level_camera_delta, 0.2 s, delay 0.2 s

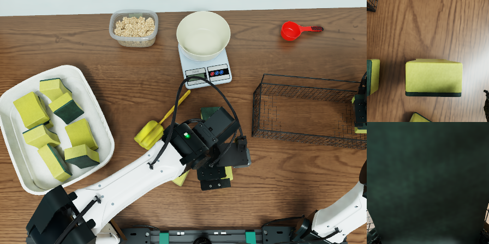R 485 837 296, 22 98 -3, 97 -22 -11, 50. L 62 769 172, 36 93 4, 8 1 -100, 92. Camera 915, -4 94 34, 100 4 0

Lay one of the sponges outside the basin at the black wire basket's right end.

R507543489498499501516 L509556494497500504495
